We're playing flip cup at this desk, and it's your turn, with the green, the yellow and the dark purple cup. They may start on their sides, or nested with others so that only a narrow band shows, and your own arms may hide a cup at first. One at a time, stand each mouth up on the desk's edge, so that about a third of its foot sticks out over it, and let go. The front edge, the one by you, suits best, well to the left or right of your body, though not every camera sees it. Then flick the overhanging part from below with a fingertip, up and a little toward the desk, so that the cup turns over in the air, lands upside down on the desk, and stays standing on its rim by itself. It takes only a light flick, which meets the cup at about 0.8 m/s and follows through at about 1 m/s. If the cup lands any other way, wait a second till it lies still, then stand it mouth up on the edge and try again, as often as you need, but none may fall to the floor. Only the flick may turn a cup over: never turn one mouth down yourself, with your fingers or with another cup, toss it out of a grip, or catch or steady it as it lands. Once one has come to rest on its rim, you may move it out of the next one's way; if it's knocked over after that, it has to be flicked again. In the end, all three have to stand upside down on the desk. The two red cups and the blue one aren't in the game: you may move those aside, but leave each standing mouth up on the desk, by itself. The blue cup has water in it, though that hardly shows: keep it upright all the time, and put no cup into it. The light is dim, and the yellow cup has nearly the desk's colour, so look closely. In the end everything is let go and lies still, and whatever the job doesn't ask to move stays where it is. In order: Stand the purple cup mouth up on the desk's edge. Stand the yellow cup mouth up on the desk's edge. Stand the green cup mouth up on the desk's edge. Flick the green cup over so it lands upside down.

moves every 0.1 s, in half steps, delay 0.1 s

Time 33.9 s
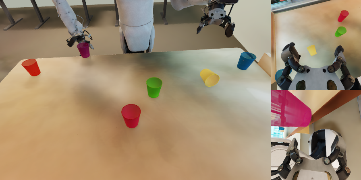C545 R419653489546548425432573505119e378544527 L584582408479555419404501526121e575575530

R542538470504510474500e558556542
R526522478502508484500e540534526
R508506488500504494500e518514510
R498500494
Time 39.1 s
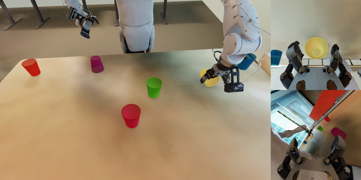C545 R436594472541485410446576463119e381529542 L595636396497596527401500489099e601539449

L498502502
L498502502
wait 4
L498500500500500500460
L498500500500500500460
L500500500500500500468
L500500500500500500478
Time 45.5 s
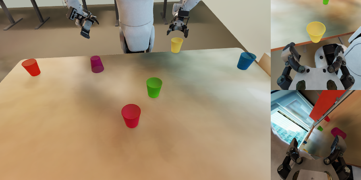C545 R436594472541485410446576463119e381529542 L571625502480541411402493519120e620540524

L500546504514492544500e488510520
L496550488514492546500e486510518
L500552490516490544500
L498552488518490544500
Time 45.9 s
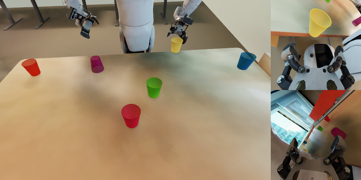C545 R436594472541485410446576463119e381529542 L570635503472543414409460510120e618542527

L498552484518490544500
L498540488514494534500e484518510
L498530492510496524500e486510516
L502514498504496510500
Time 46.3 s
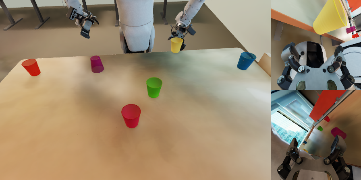C545 R436594472541485410446576463119e381529542 L570644501464543417424436499120e615546528

L502504500
hold
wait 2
L492510494502498504500e494504504
L472534480508496512500e478518518
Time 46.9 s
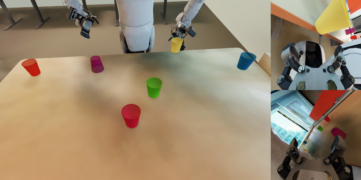C545 R436594472541485410446576463119e381529542 L570645500464543417425433497120e613547530

L452556464512494522500e460530532
L446560454514492528500e446536542
L452552456512490528500e440534544
L466534466510492522500e446526538
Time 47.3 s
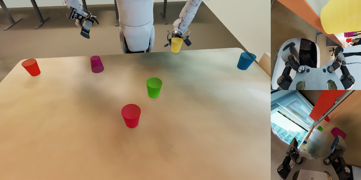C545 R436594472541485410446576463119e381529542 L560656494459544420438422489120e606552535

L482520480506494514500e464516524
L498508492502496506500e484506510
hold
hold
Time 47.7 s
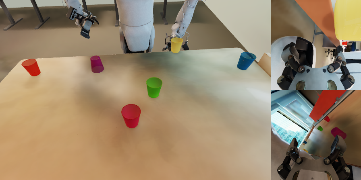C545 R436594472541485410446576463119e381529542 L556659490458544421446418484120e600555540

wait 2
L494366478468488514500
L490232456436474528500
L462176448416482506500
L440178438408488472500
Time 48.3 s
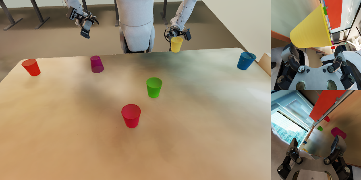C545 R436594472541485410446576463119e381529542 L554626485463514408452412506120e604546544

L462302456442492480500
L492434484484496498500
hold
hold
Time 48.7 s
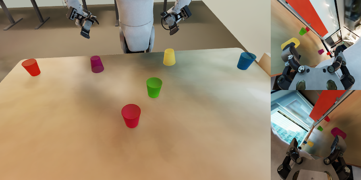C545 R436594472541485410446576463119e381529542 L548594478467487406443424531120e608535547

hold
hold
hold
hold
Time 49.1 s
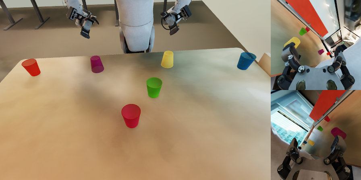C545 R436594472541485410446576463119e381529542 L548594478467487406442424531120e608535547

hold
R528506472504502512486
R554512442506502522486
R576508416506502526490
